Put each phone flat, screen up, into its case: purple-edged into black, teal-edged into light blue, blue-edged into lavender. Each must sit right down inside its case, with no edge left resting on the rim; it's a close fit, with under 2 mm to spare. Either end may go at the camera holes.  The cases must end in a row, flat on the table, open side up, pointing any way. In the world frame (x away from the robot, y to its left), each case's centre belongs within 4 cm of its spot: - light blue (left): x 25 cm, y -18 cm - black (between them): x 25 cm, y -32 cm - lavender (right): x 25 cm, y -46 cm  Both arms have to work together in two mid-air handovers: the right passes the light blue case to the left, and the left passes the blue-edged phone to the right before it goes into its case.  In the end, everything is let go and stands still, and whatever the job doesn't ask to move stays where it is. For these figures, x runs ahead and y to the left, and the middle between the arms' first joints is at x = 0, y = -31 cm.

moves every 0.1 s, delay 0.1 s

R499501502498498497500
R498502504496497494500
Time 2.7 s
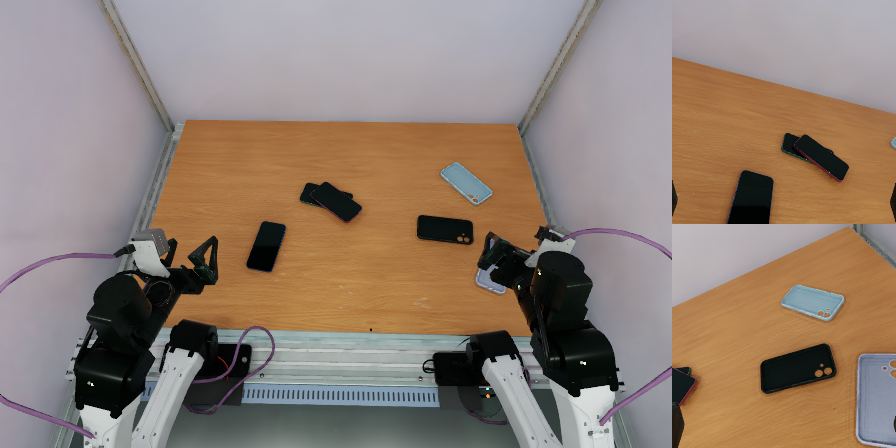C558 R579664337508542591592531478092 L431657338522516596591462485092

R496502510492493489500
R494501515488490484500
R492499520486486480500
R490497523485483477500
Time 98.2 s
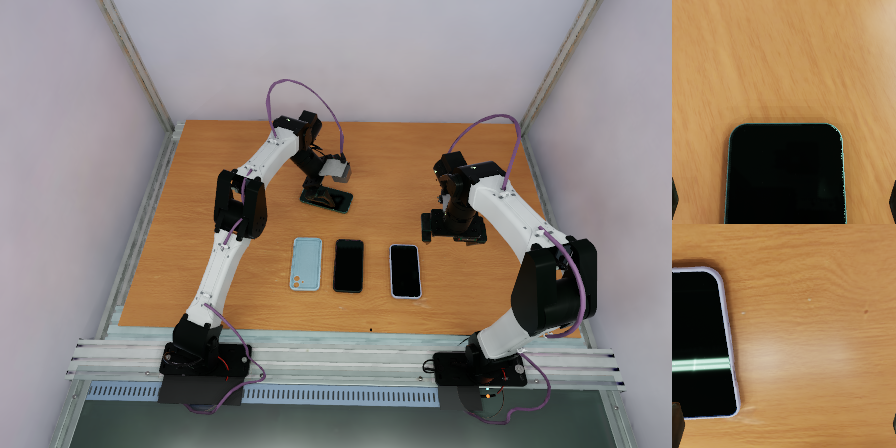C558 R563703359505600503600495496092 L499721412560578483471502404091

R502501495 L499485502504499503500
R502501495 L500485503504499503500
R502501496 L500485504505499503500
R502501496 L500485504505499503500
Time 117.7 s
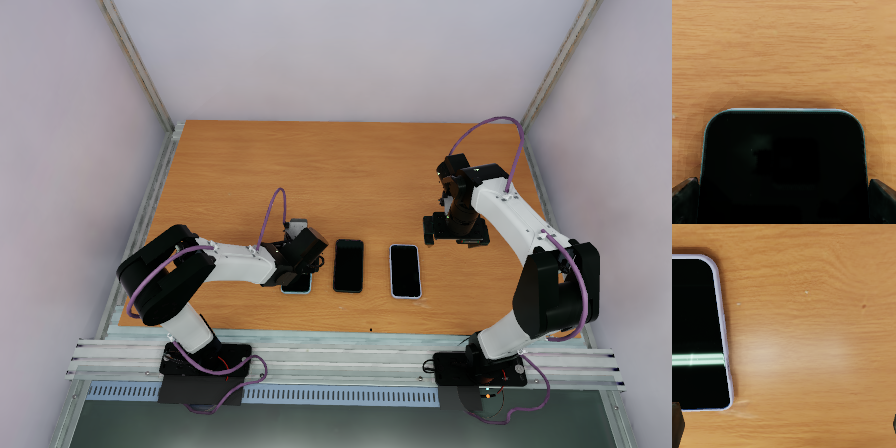C558 R564703357504600502600496498092 L470729369502576565600497501071

L499502494498500503490
L499502494498500503490
L499502494498500503490
L499502494498500503490
L499502494498500502490
L499502496
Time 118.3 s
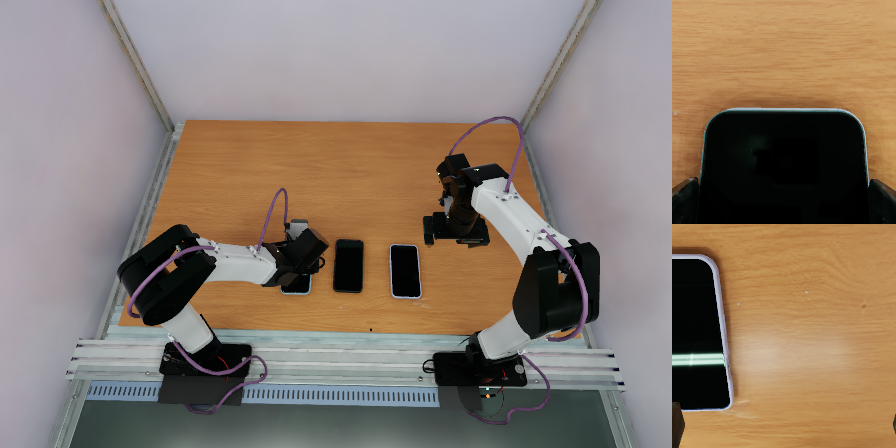C558 R564703357504600502600496498092 L469729368500576565600499500071

L499501497
L499501497
L499501497
L499501498
L499501498
L499501498
L499501498
L499501498
L499501498
L499501498
L500501499499500500522
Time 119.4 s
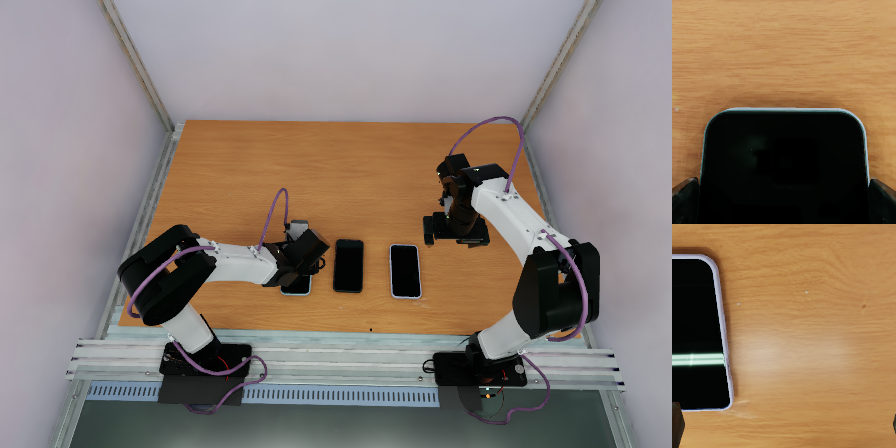C558 R564703357504600502600496498092 L469729368500576565600500501071

L500500500500500500522
L501500500500500500517
hold
L501490501
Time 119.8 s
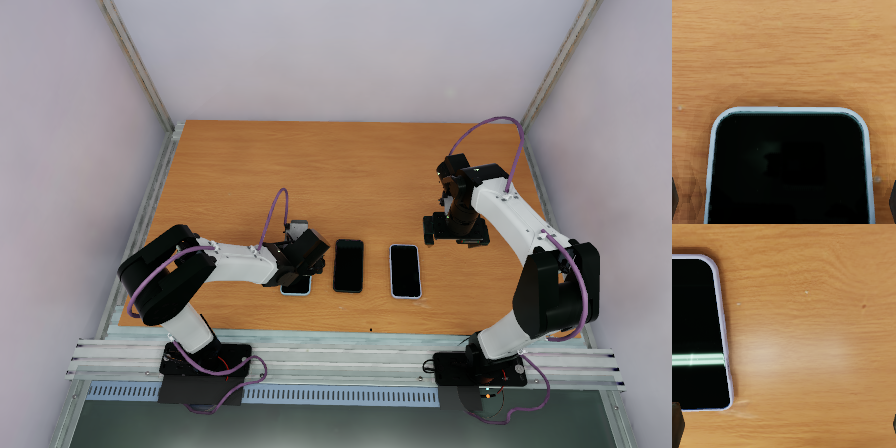C558 R564703357504600502600496498092 L469729368499576565600500501091

L501481500
L503462500499501499500
L505446499499501498500
L513436497494501497500
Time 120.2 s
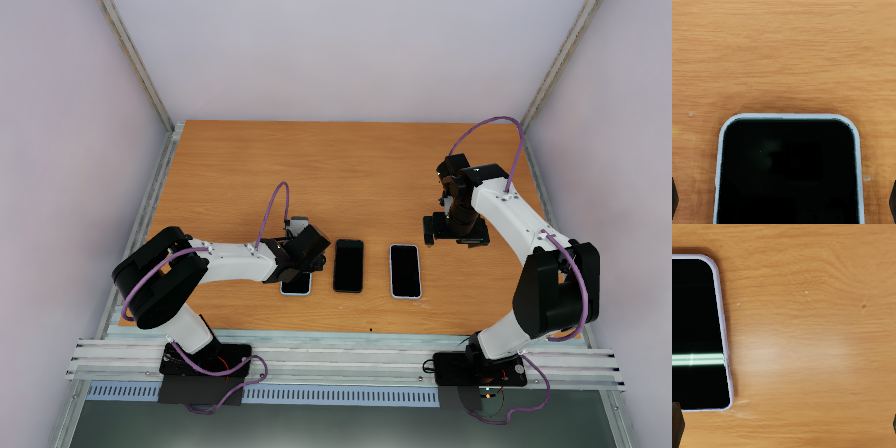C558 R564703357504600502600496498092 L470723368499576564600501501091

L519437493489501497500
L528448488480502498500
L535458483474504498500
L537472481470504499500
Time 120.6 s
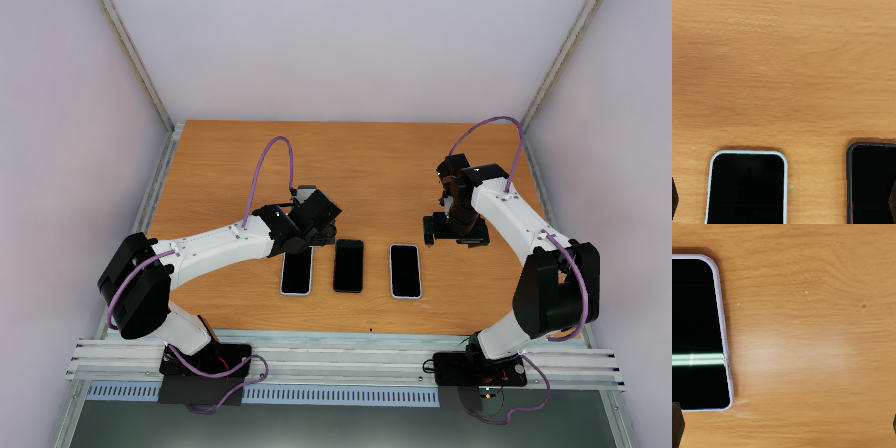C558 R564703357504600502600496498092 L479698372505578563600493501091

L536481478468504500500
L532485476469504499500
L530484476470504499500
L525487477473503499500
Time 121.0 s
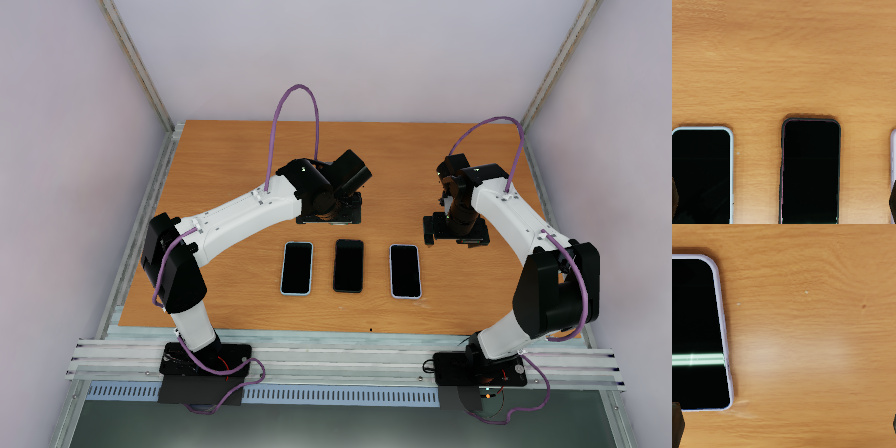C558 R564703357504600502600496498092 L494686371509589545599490500091

L522489478476503499500
L514497478480503500500
L509500479482503500500
L506502481485502500500
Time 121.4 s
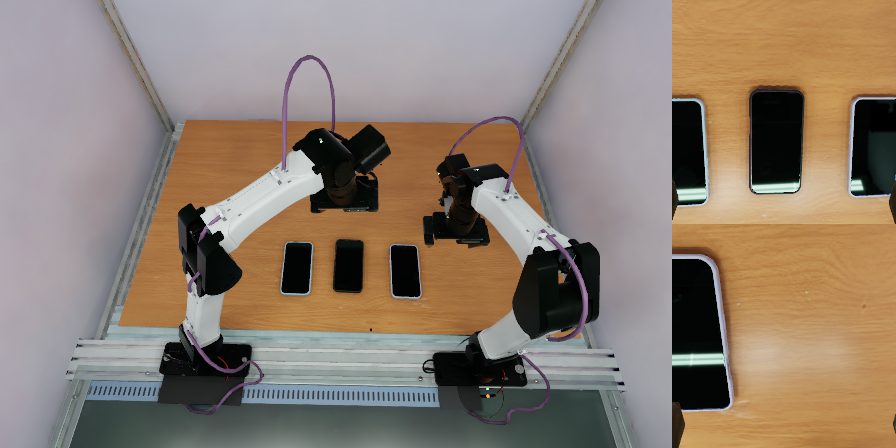C558 R564703357504600502600496498092 L501679369512594531599488500091

L507502485488502500500
L506503488490501500500
L506504489491501500500
L506505490492501499500
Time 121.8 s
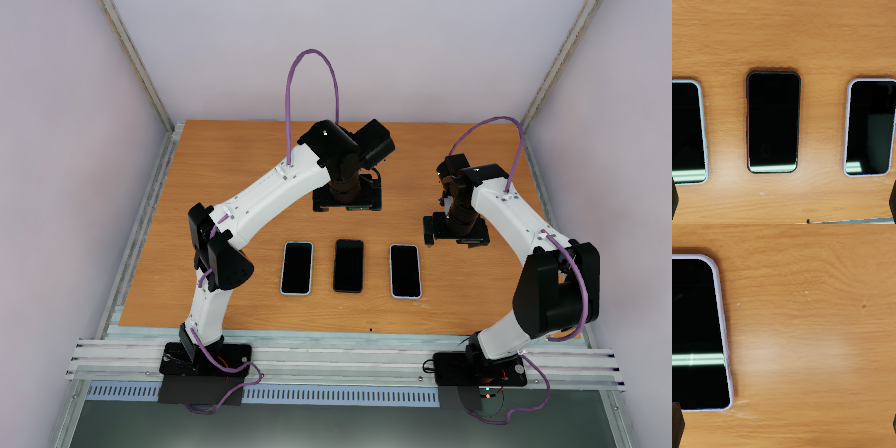C558 R564703357504600502600496498092 L502677367511596524599488500091

L506505491492501499500
L505505491493502499500
L506505493494502499500
L505507493494501499500
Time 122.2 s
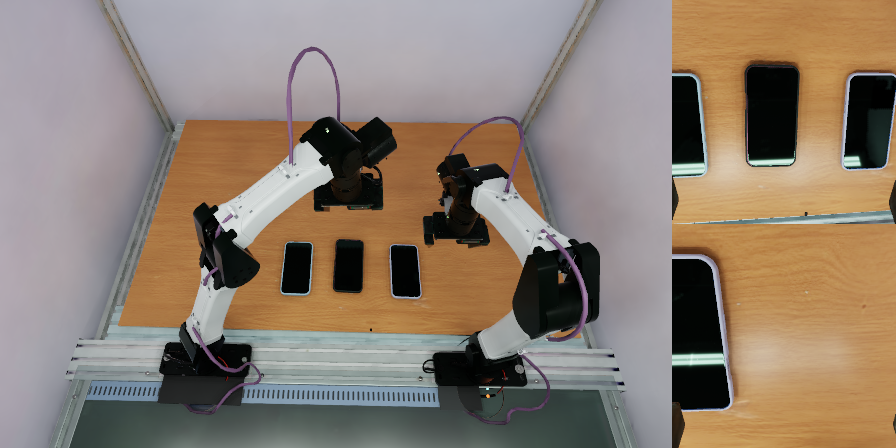C558 R564703357504600502600496498092 L503677367511597522599489501091

L505506493495501499500
L505506494495501498500
L505506494495502498500
L505506494495502498500
L505506494495502498500
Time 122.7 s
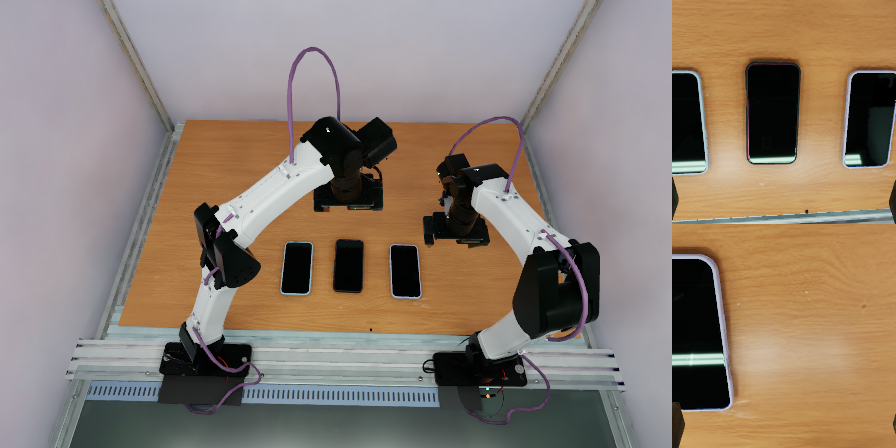C558 R564703357504600502600496498092 L503677366511597521599489501091

L505506494496501498500
L505506494496501499500
L505506494496501499500
L505506495496501498500
L504506495496501499500
L504506495496501499500
L504506495496501499500
L504506495496501499500
L504506495496501499500
L504506495496501499500
L503506496496501499500
L502506498497501500500
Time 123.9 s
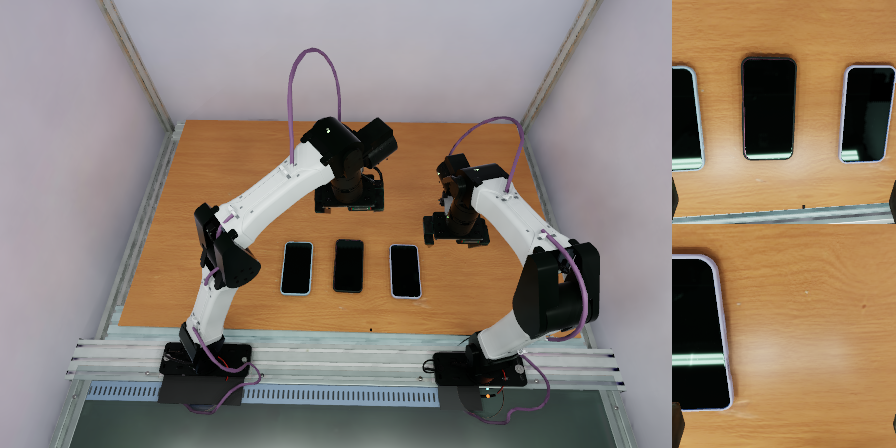C558 R564703357504600502600496498092 L504677365512597520599488500091

L501505498
L501505499
L500504499
L500504499
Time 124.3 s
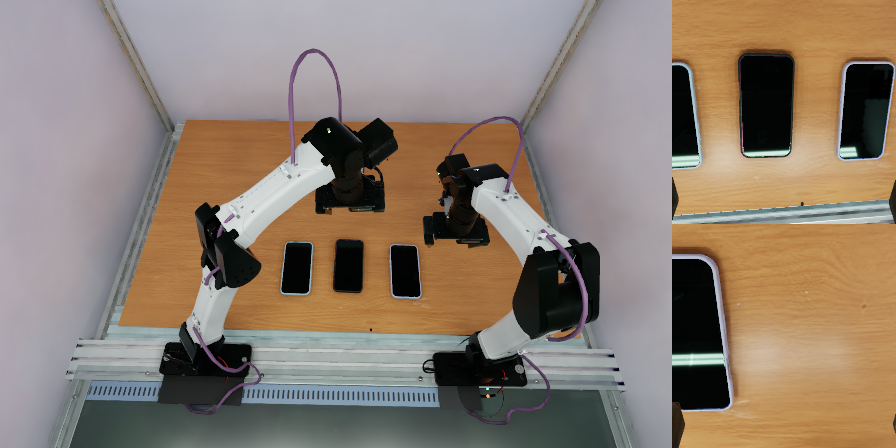C558 R564703357504600502600496498092 L504678365512597519599487500091

L500503499
L500503499
L500503499
L500503499
L500503499
L500503499
L500502500
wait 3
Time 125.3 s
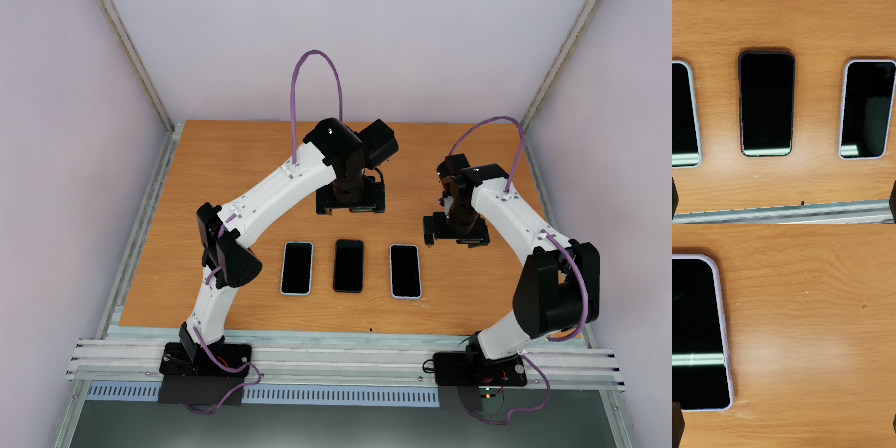C558 R564703357504600502600496498092 L504678365512598518599488500091

hold
hold
hold
hold
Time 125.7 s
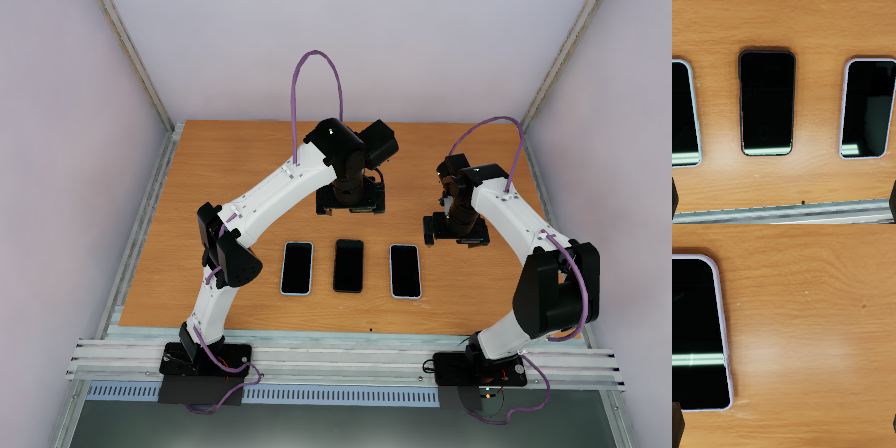C558 R564703357504600502600496498092 L504678365512598517599488500091

hold
hold
hold
hold
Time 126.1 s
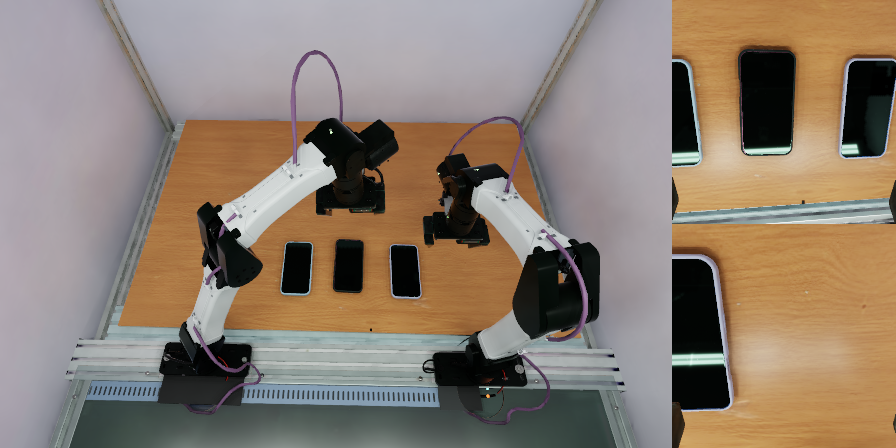C558 R564703357504600502600496498092 L504679365512598517599488500091

hold
hold
hold
hold
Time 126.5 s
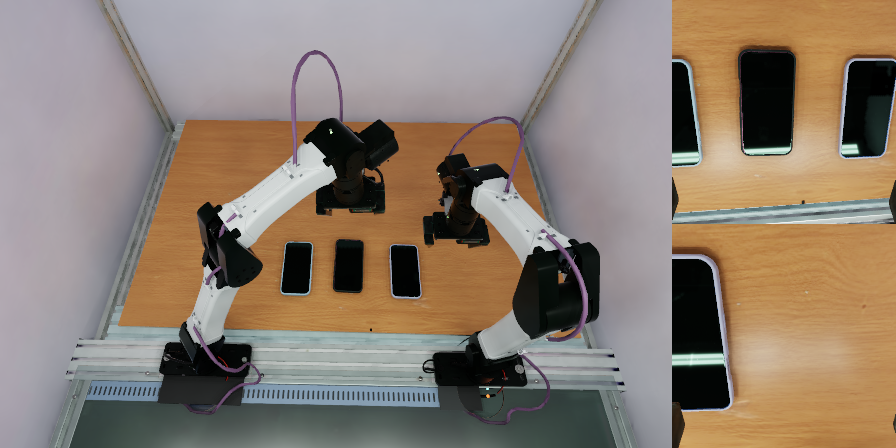C558 R564703357504600502600496498092 L504679365512598517599488500091

done
